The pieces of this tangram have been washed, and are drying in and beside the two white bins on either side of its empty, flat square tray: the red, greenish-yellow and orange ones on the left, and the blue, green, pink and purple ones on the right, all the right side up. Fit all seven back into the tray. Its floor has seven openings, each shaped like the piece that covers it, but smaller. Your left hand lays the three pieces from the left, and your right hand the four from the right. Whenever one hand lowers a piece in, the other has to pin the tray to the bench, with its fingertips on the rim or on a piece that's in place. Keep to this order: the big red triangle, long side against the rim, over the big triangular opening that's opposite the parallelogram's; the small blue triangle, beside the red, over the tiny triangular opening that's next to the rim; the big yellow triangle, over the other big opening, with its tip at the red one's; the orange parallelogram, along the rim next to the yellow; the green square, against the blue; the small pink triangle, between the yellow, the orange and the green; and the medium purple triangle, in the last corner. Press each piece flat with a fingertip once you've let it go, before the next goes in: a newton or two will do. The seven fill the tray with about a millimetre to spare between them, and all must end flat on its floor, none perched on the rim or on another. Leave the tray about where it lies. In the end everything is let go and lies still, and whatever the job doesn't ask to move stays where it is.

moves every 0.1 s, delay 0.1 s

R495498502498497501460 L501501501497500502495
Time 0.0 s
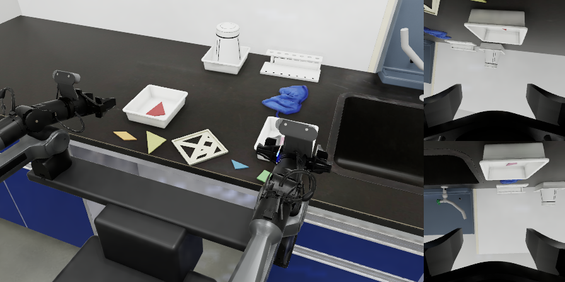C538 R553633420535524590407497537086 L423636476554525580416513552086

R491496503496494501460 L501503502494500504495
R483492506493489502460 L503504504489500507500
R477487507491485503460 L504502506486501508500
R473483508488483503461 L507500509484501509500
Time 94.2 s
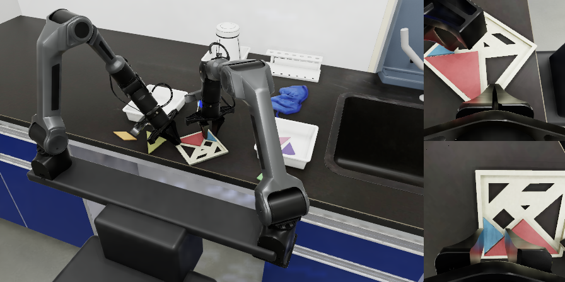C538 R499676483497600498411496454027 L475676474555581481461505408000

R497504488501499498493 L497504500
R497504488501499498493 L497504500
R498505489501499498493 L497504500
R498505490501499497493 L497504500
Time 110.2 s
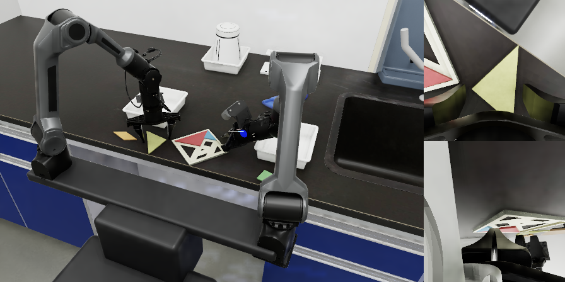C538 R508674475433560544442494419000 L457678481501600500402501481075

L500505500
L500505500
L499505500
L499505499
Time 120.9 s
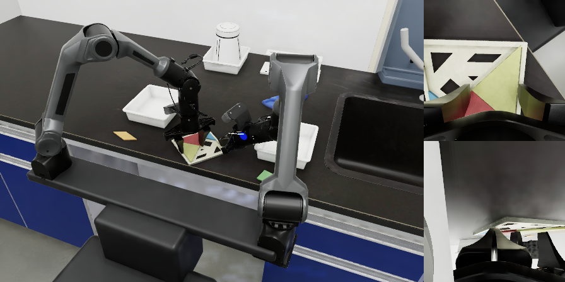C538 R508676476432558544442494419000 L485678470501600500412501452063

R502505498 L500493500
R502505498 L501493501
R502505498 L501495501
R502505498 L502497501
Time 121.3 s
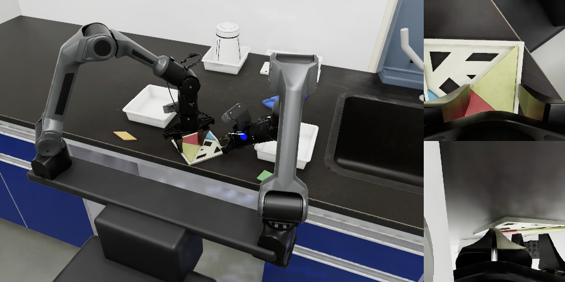C538 R508676476432558544442494419000 L485677470500600500412500452063

R502505498 L502498500
R502505498 L501499500
R502505498
R502505498
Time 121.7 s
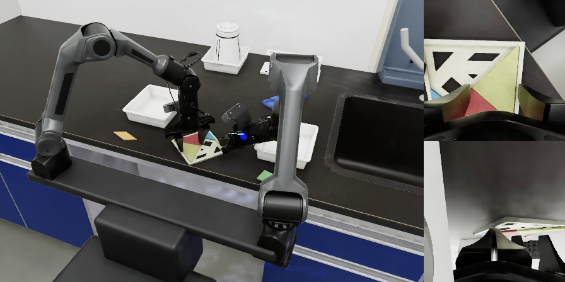C538 R508676476432558544442494419000 L485676470501600500412501452063

R502504499
R502505498 L505500499501500500495
R502505498 L510500498501500500495
R502505498 L513500497500500500493
R502505498 L512503497500500501493
R502505498 L511505497500500502493
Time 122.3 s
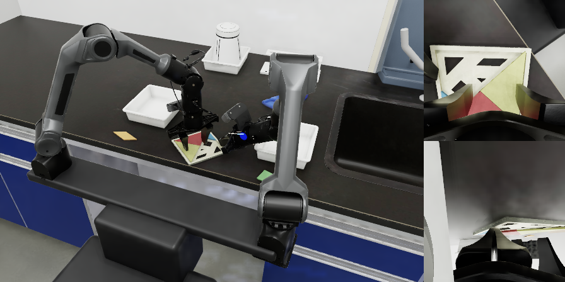C538 R508676476432558544442494419000 L489675469503600500412502452055

R502505499 L512505496500500502493
R502505498 L507505497500500502493
R502505498 L506505498500500501493
R502505498 L506505499500500501493
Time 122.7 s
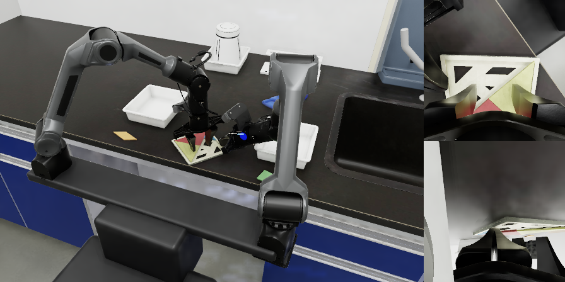C538 R508676476432558544442494419000 L493675468502600500412502452045

R502505498 L507504499500500501493
R502505498 L505505499500500501493
R502505498 L501507499500500501493
R502505498 L499508500500500501493
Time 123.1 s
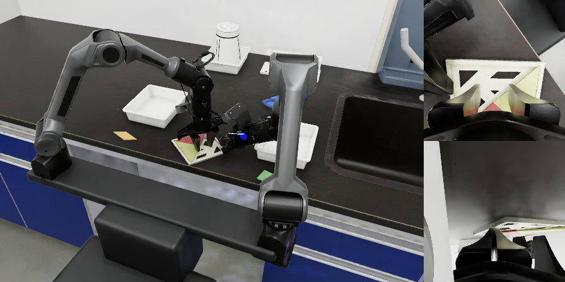C538 R508676476432558544442494419000 L495675467502600500412502452035

R502505498 L499508500500500501493
R502505498 L499508500500500501493
R502505498 L500508500500500501493
R502505498 L500508501500500500493
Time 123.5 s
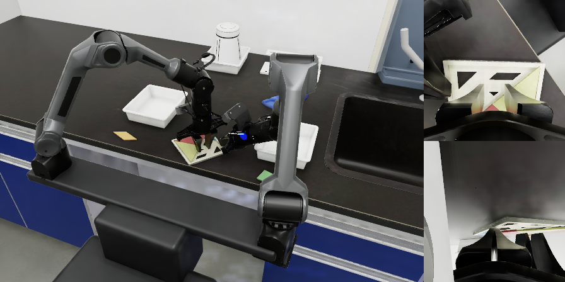C538 R508676476432558544442494419000 L495676467501600500412501452026

R502505498 L500508501500500500493
R502505498 L501506501501500500493
R502505498 L500506501501500500493
R502505498 L500505501500500500494
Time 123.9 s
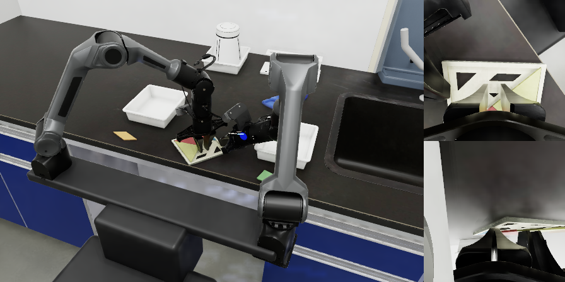C538 R508676476432558544442494419000 L495677467501600500412501452016

R502505498 L500505501500500500495
R502505498 L499505501500500500495
R502505498 L499504501501500500495
R502505498 L499503501500500500495
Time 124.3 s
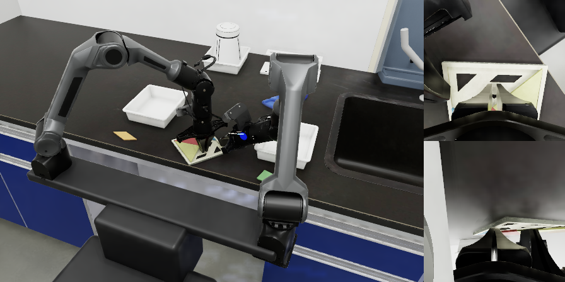C538 R508676476432558544442494419000 L495678467501600500413501452003

R502505499 L499502501
R502505498
R502505498
R502505498 L498500502500500500506
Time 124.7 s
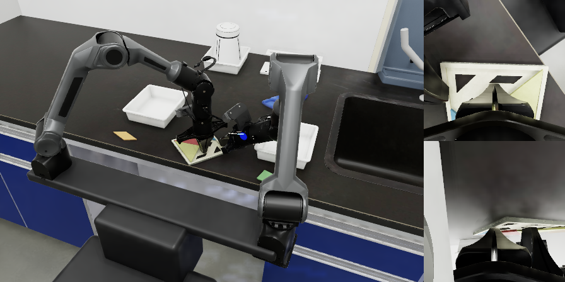C538 R508676476432558544442494419000 L495679467501600500413501452000

R502505498 L497500502
R502505498 L496500502
R502505498 L497499503
R502505498 L496498503
R502505499 L495498504
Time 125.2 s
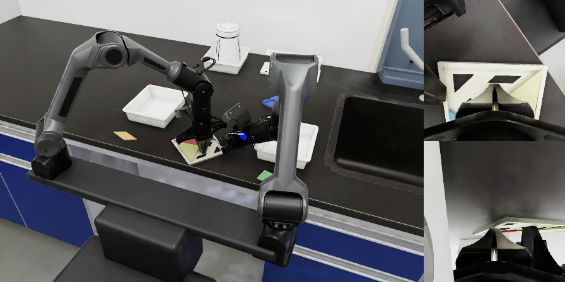C538 R508676476432558544442494419000 L494679467501600500413501451000

R502505498 L494498504
R502505498 L494498504
R502505499 L495498504
R502505498 L495498503
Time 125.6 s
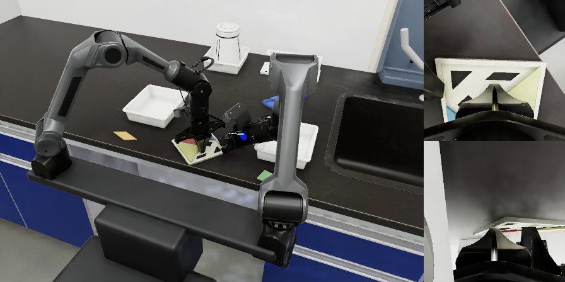C538 R508676476432558544442494419000 L493679468501600500413501451000

R502505498 L495498503
R502505498 L494498503
R502505498 L495498503
R502505498 L497498502
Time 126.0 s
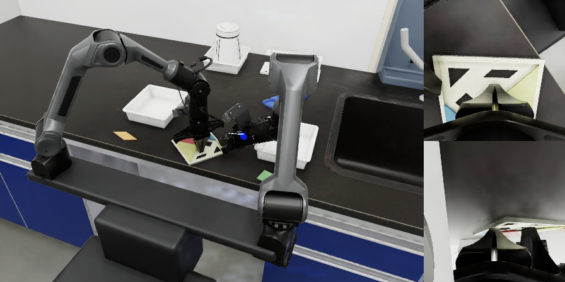C538 R508676476432558544442494419000 L492679468501600500413501451000

R502505498 L497498502
R502505498 L497498502
R502505498 L499497501
R502505498 L502497500
R502505498 L502495499
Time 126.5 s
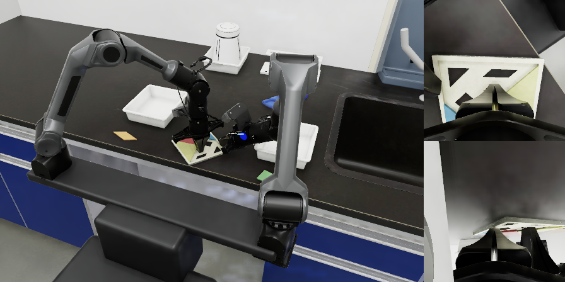C538 R508676476432558544442494419000 L492679468502600500413501452000

R502505498 L501493500
R502505498 L501492500
R502505498 L501490500
R502505498 L502490500
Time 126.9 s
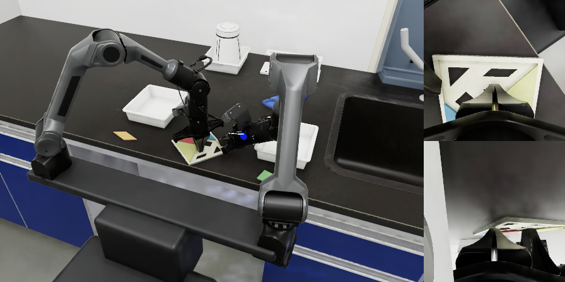C538 R508676476432558544442494419000 L492678468501600500413501452000

R502505498 L502492500
R502505498 L503494500
R502505498 L503494500
R502505498 L503494500
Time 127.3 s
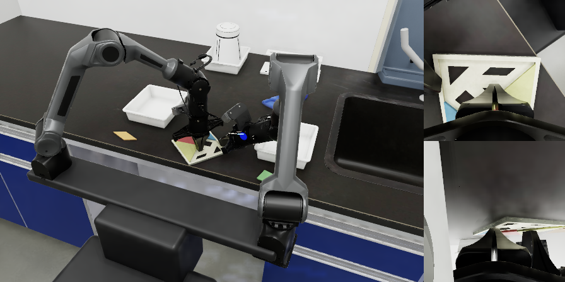C538 R508676476432558544442494419000 L492678468500600500413500452000

R502505498 L503494501
R502505498 L503495500
R502505499 L502497500
R502505498
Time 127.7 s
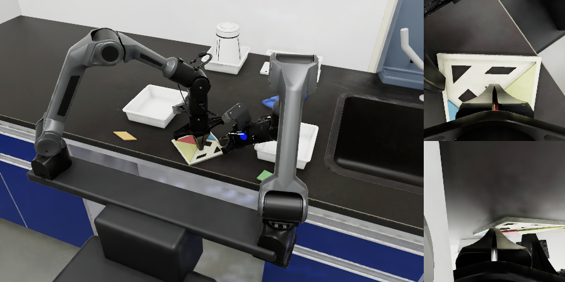C538 R508676476432558544442494419000 L492676469501600500413501451000

R502505498
R502505498
R502505498 L495500501502500501500
R502505498 L489501503503500502500
R502505498 L484501505504500502500
R502505498 L482503505504500503500
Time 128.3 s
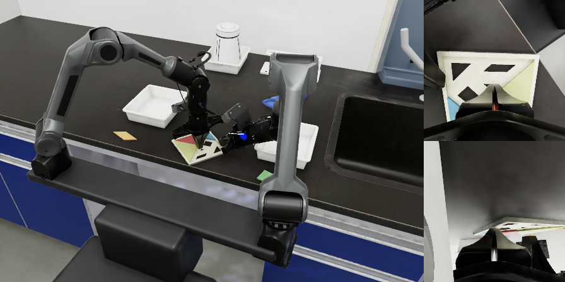C538 R508676476432558544442494419000 L491675469500600501412501452000

R502505499 L483503507504500502500
R502505498 L483504507504499502500
R502505498 L488504506503499501500
R502505498 L489504506503499501500
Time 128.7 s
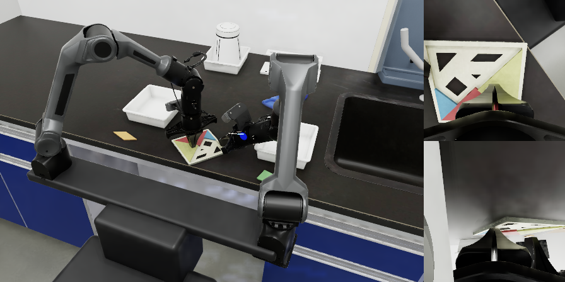C538 R508676476432558544442494419000 L486675470498600505412500452000

R502505498 L489504506503499501500
R502505498 L488504506503499501500
R502505498 L491504505
R502505498 L495505504
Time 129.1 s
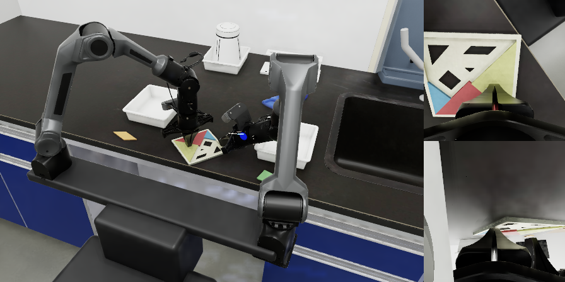C538 R508676476432558544442494419000 L483675471497600507412501452000

R502505498 L497507503
R502505498 L497508503
R502505498 L497509503
R502505498 L497509503
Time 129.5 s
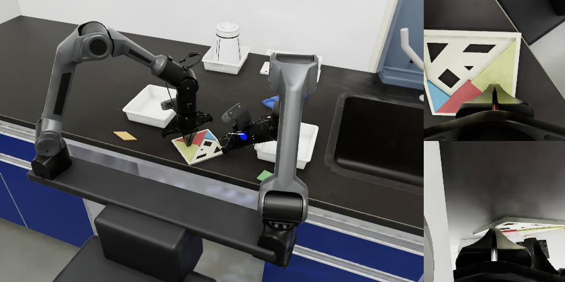C538 R508676476432558544442494419000 L483675471498600508412502452000

R502505498 L497510502
R502505498 L496511502
R502505498 L495512501
R502505498 L494512501
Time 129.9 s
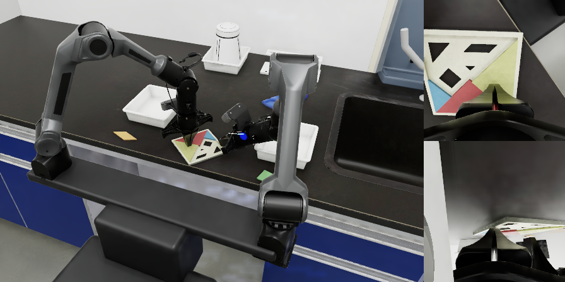C538 R508676476432558544442494419000 L483675472498600508412502452000

R502505498 L493512501
R502505498 L494511502
R502505498 L495510502
R502505498 L496509502
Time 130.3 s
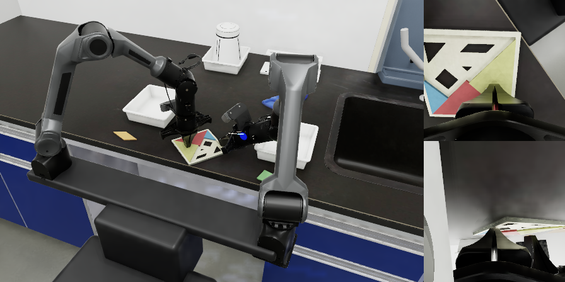C538 R508676476432558544442494419000 L482676471498600508412502452000

R502505498 L496509502
R502505498 L496509502
R502505498 L496508501
R502505498 L497505500
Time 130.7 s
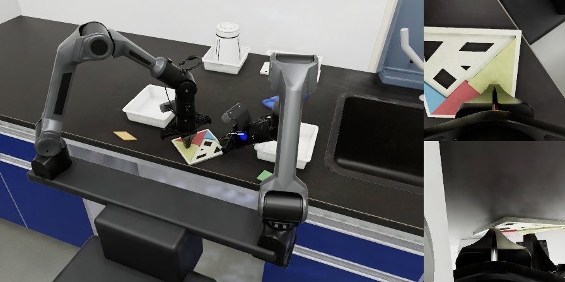C538 R508676476432558544442494419000 L482677472498600508412502452000

R502505498 L499502500
R502505498 L499502500
R502505498
R502505498
R502505498
R502505498
R502505498
R502505498 L500498501
R502505498 L501494502
R502505498 L501492502
R502505498 L501490502
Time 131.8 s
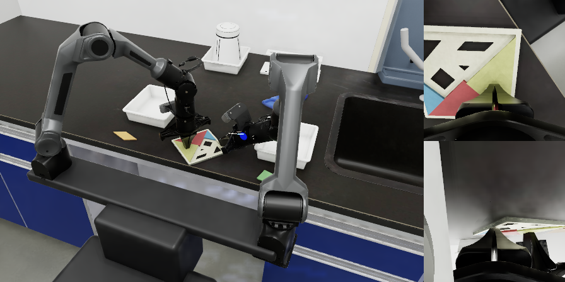C538 R508676476432558544442494419000 L481678472497600508413502451000

R502505498 L501490501
R502505498 L502491500
R502505498 L503491501
R502505498 L503491501
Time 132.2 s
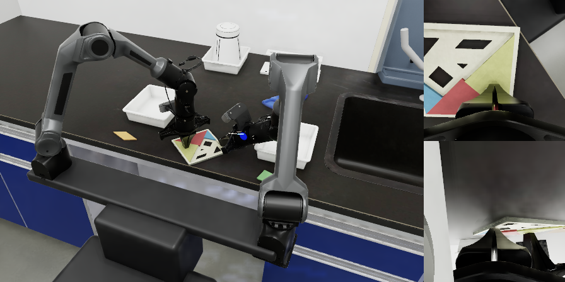C538 R508676476432558544442494419000 L481678472496600508413500451000

R502505498 L503491500
R502505498 L503491500
R502505498 L503492500
R502505498 L503494500
R502505498 L502496500
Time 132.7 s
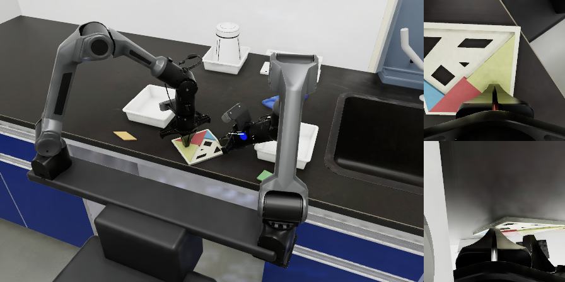C538 R508676476432558544442494419000 L481676472496600508413500451000

R502505498 L501498500
R502505498
R502505498
R502505498
R502505498
R501499501500500500500 L493496502500499499540
R499493503 L486491504499498498540
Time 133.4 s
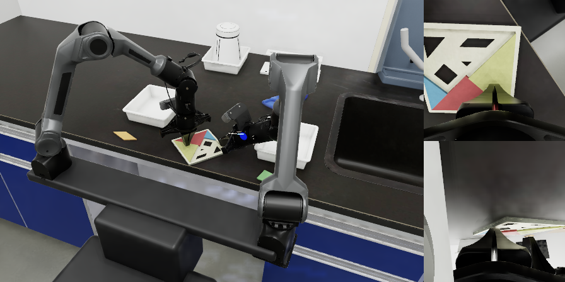C538 R508676476432558544442494419000 L481675473497600509413501451006

R499488503 L473489507498496497540
R500484503 L465489509498495497521
R500483503 L470493508498495498507
R497482504504499498500 L469497509498495498500
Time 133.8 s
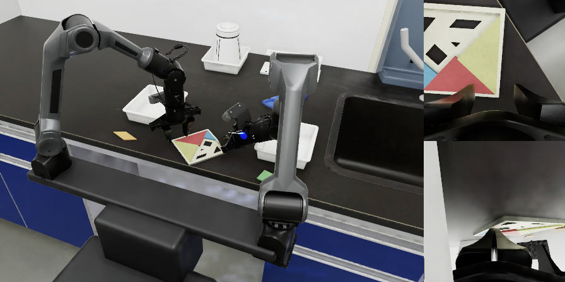C538 R508676475432560543441492419000 L473670475499600507415503448052

R494481506506499497500 L466501509498495498500
R493482506507499496500 L464503510497494499500
R490481507508498493500 L462505511497493499500
R489480507509497491500 L461507511497492499500
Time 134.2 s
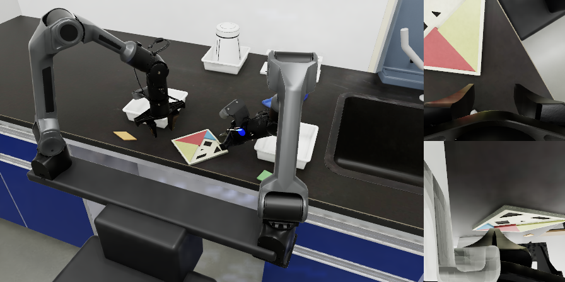C538 R507673476434561544442497418000 L462668479500600506418503443052

R489480507509497491500 L463509510498492499500
R488479507510497490500 L462510510498492499500
R487479508511497489500 L461511510498491498500
R488479508511498489500 L463512510498491498500
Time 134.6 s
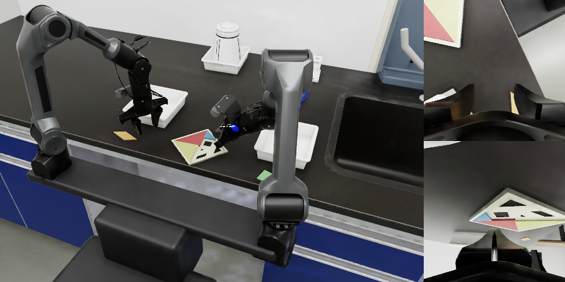C538 R503670477438564545447507416000 L450669482500600504422503437052

R487480509512498487500 L463515509498492499500
R486481510512497485500 L463518509498493500500
R489483509510498488500 L471517507498494500500
R487483510511498486500 L477518505497497501500
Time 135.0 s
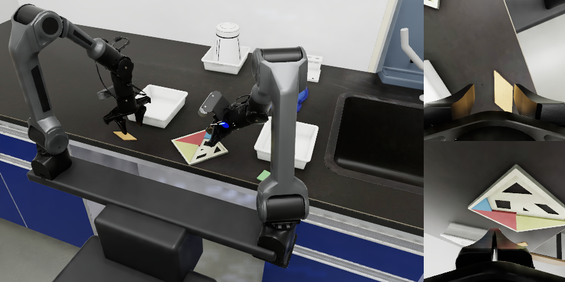C538 R497667478445568548455525414000 L436671487501600503429503430052

R484482513512499484500 L481520504497498501500
R480483514512500480500 L488517501497499501500
R478485513512500479500 L493515498497499501500
R479487511511501478500 L498512496
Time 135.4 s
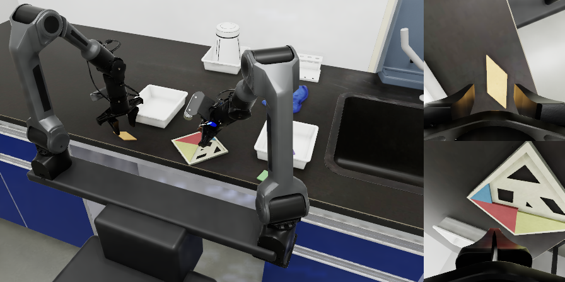C538 R491666479456573552465539415000 L431674489501600503430503429052

R480488510510502477500 L498511495497499501500
R480489507508503477500 L498511495497499501500
R480492504506504476500 L498511495497499501500
R481495502504505476500 L499509496
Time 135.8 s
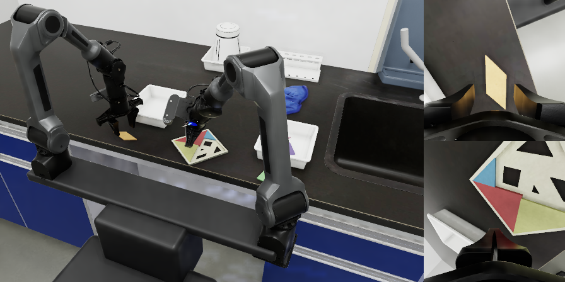C538 R482666480473578557477552418000 L430675489501600502430502429052

R484496501503505477500 L500505498
R493494501503505482500 L500503499
R497494501502505485500
R500493503502505487500
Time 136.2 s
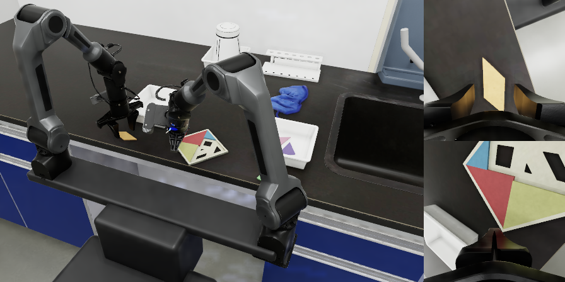C538 R474670478490582557487555418000 L430676488500600501430501429052

R501493503502504488500
R501492503502503489500
R502490504503503490500
R503489504503503490500
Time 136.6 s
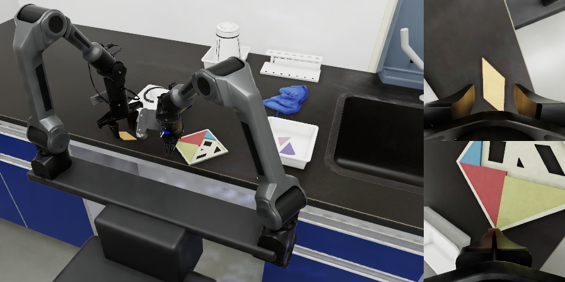C538 R471673477499584555489554417000 L430677488500600501430501428052

R504488504503503490500
R505488504503502490500
R506487505503502491500
R507484506504501493500
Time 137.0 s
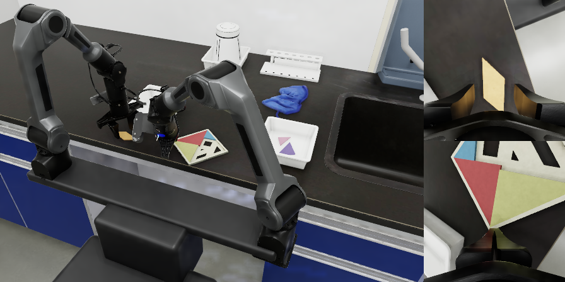C538 R469675476504585553492553416000 L430677488500600501430501428052

R508482506504501494500
R509481507505501495500
R509481507505501495500
R509481507505502495500
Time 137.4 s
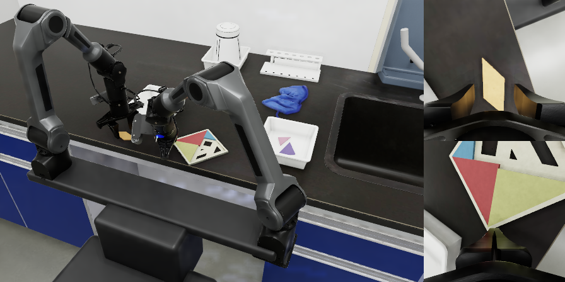C538 R469676476506585553493553415000 L430677488500600501430501428052

R507482507504501496500
R505485506504501498500
R503490504
R502496502
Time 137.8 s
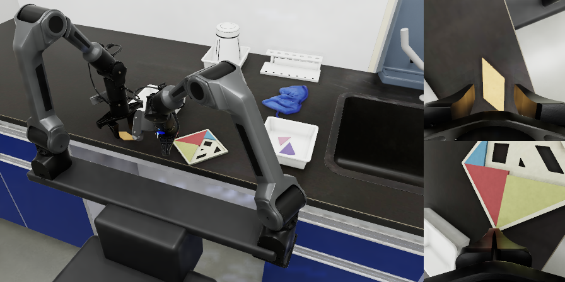C538 R471672478509583555493556417000 L430677488500600501430501428052

hold
hold
hold
R501504499 L500501500
R501508500 L500503500
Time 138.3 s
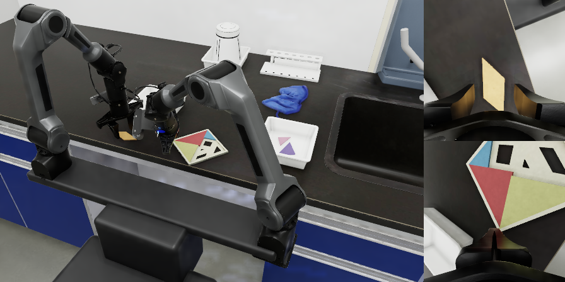C538 R471671478509582556493557418000 L430677488500600501430501428052

R501511500 L500504500500499500500
R500515499 L500504501
R500517499 L501504501
R500516498 L501503501
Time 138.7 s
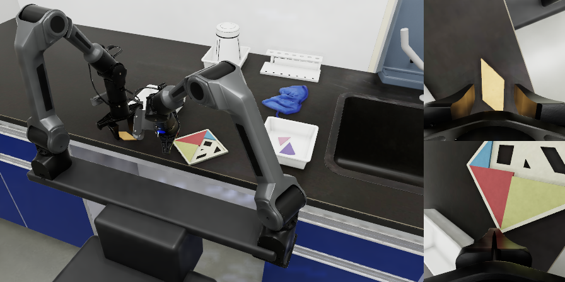C538 R471672479510581557493558419000 L430678488500600500430500428052

R500515498 L500503501
R500514497 L500503501
R500513497 L500503501
R500512497 L501502501
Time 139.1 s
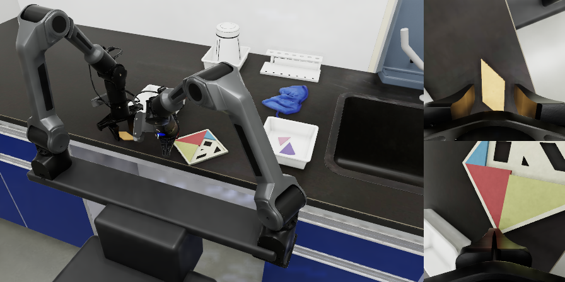C538 R471674479509581557493558419000 L430679488500600500430500428052

R500511497 L501502501
R500511497 L500502500
R501511496 L500503500
R501511496 L500503501
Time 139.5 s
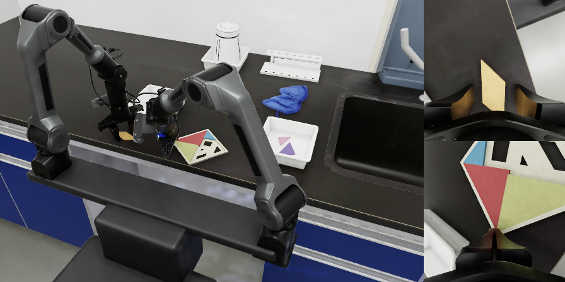C538 R471675479509581557493558419000 L430680488500600500430500428052

R501511496 L500502501
R501511496
R502511495
R502511495
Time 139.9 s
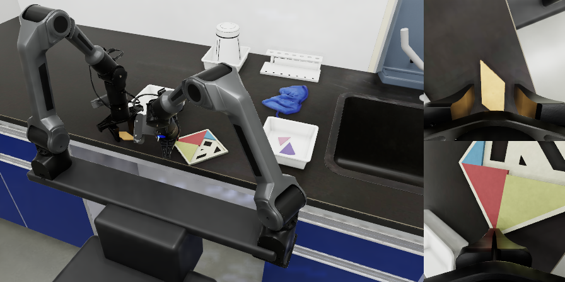C538 R471676479509581557493558419000 L430680488500600500430500428052

R501511495
R501511495
R501511495
R501510496
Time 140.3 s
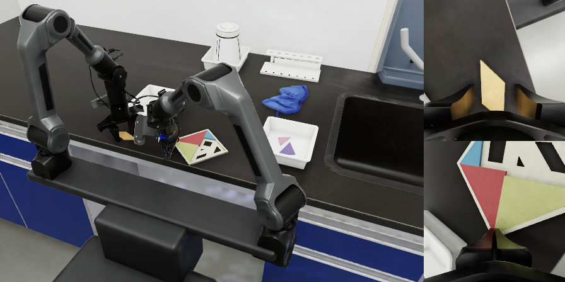C538 R471676479509581557492558419000 L430680488500600500430500428052

R501509496
R501509496
R501509496
R501507497
